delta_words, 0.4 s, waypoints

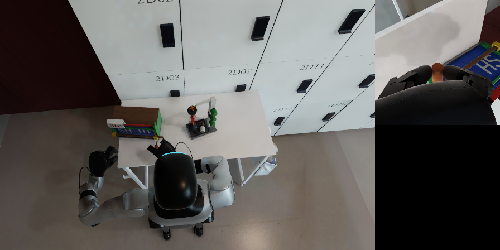R -174 1019 394, -52 72 46, -79 -61 8, 15, tips -14 74 125, -14 98 123, -50 44 58. L -346 957 349, 42 62 66, 27 -78 56, 16, tips 8 71 122, 9 94 127, 46 41 54. Camera 1085, -2 89 46, 100 2 0

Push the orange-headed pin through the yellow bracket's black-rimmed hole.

R left 9 up 5 away 5 ccw 1 tipleft 2 close 15i500500500m500500500 L right 0 tipaway 0 open 6t500501500i500500500
